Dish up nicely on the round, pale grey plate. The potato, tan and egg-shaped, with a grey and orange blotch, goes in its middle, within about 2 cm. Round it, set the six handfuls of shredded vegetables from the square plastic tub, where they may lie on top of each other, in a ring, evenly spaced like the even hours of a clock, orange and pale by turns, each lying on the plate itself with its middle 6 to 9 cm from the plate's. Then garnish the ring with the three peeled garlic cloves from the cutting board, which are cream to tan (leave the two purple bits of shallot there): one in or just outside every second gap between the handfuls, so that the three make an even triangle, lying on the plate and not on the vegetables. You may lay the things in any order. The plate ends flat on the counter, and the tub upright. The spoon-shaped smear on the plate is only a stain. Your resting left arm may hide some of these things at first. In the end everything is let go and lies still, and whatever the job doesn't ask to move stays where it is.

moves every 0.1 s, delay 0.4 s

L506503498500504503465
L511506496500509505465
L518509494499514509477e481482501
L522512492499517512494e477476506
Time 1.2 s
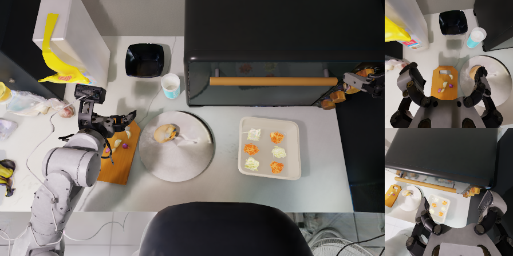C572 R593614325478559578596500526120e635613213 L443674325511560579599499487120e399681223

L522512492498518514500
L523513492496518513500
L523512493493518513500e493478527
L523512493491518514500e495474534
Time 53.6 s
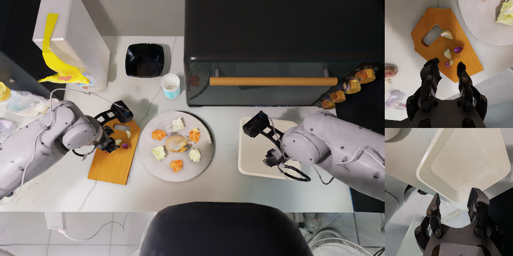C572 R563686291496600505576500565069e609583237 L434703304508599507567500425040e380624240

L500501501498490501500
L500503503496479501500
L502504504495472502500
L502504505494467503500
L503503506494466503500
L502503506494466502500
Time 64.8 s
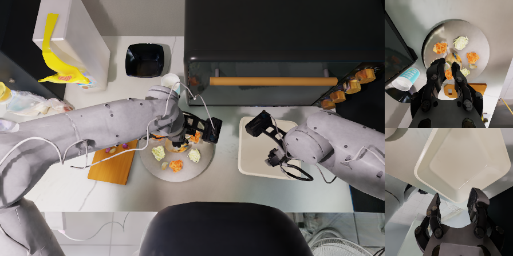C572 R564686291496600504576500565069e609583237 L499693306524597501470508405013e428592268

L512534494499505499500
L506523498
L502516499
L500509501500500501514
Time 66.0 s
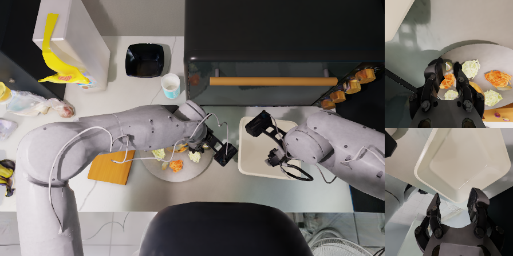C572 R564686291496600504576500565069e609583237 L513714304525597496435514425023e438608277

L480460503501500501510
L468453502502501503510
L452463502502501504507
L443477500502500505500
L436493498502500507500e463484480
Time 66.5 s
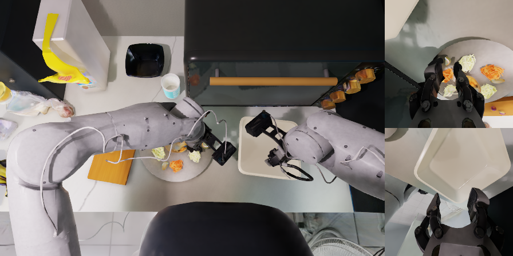C572 R564686291496600504576500565069e609583237 L511708303525597495435513425024e435604275

L436502498502500507500e466489480
L435508497501500507500
L436510497501500506500
L437510496501500506500
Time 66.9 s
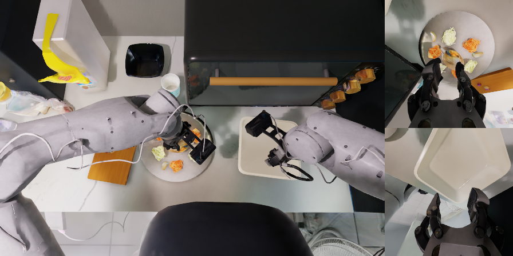C572 R564686291496600504576500565069e609583237 L491696303518598497433511427032e421595267

L437510496501500506500e470499478
L438510496501500506500e474498477
L437510497502499506500
L450508496501499505500
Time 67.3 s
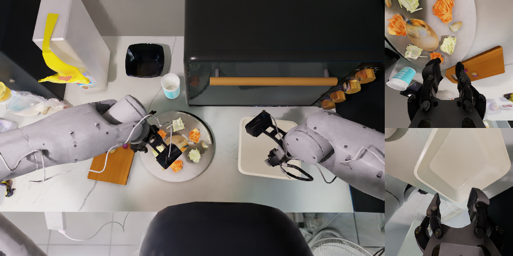C572 R564686291496600504576500565069e609583237 L464699301508600500431506428032e407593259

L463506496500499503500e490496486
L481503499e500493494
L492501500
hold
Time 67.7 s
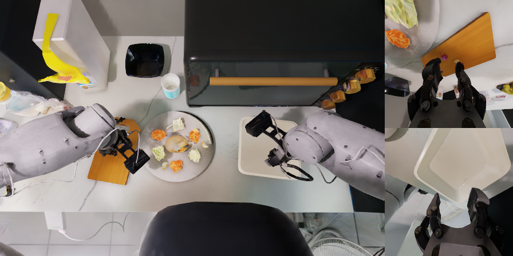C572 R564686291496600504576500565069e609583237 L440703299499600502431501428032e397594250

hold
hold
L499509501
L498518502501501501500
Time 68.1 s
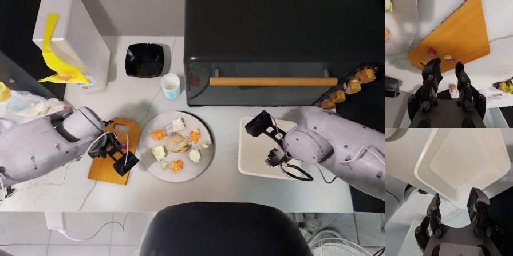C572 R564686291496600504576500565069e609583237 L433704298498600502431500428032e395594247

L497521500e514497513
L498519499e518493513
L496513500
L497510500
L499506500499499500495e513494506
L499504500500500500495e515490506
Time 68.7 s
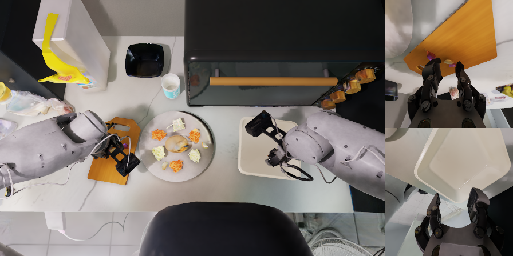C572 R564686291496600504576500565069e609583237 L433710299498600503430500428032e398594250

L497501501500500501494
L498500499500500501494
L499500499500500500494
L500500499500500500494
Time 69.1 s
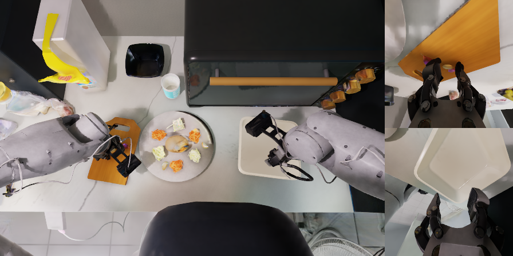C572 R564686291496600504576500565069e609583237 L432714299498600502431500428030e402592254

L500500500500500500494
L500500500500500500495
L507491504501497500507
L514481507502494500500
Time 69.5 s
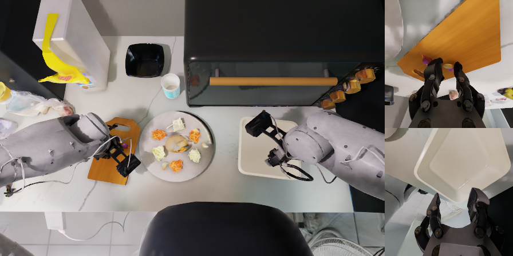C572 R564686291496600504576500565069e609583237 L432714299497600503430500428024e404591254

L532476518506488501500
L546477525509482502500e542482513
L554481529511481502500e553484517
L553484530511481503500
